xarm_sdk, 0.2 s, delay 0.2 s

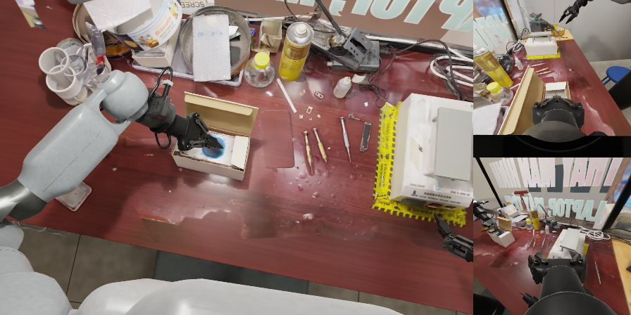R 299 -449 223, 75 32 -58, 39 -92 -1, 89. L 401 65 105, -6 -70 -71, -100 9 -1, 0. Camera 123 -13 1087, 25 4 -97, 14 -99 0
right.set_servo_cartesian([298.9, -449.0, 222.9, -178.9, -54.5, 22.1])
right.set_gripper_position(850)
left.set_servo_cartesian([400.5, 65.2, 104.6, -179.5, -45.0, -95.6])
left.set_gripper_position(0)

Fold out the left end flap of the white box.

left.set_servo_cartesian([400.7, 39.0, 91.9, -179.3, -45.1, -96.1])
